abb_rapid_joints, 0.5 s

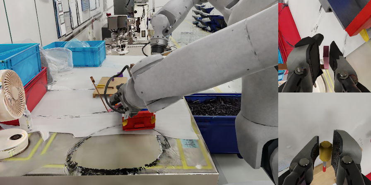R joints 62 -33 -72 -118 -111 -24 -31, 362 -218 52, 13 43 -89, 22 86 45, 16. L joints -29 -34 44 -97 84 -5 27, 490 149 100, 35 -77 -54, -44 37 -81, 7. Camera 447 791 400, -2 -93 -38, -100 2 0
T_ROB_R: MoveAbsJ [62.2,-32.7,-72.4,-117.9,-110.6,-23.8,-30.8], vmax, fine, tool0;
T_ROB_R: g_MoveTo 16.4;
T_ROB_L: MoveAbsJ [-28.8,-34.0,43.8,-96.5,84.5,-5.5,27.1], vmax, fine, tool0;
T_ROB_L: g_MoveTo 7.0;

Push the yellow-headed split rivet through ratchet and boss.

T_ROB_R: MoveAbsJ [55.2,-33.4,-67.4,-122.8,-111.6,-14.1,-28.2], vmax, fine, tool0;
T_ROB_R: g_MoveTo 0.0;
T_ROB_L: MoveAbsJ [-35.0,-36.7,42.4,-101.5,89.7,-18.7,26.9], vmax, fine, tool0;
T_ROB_L: g_MoveTo 0.0;
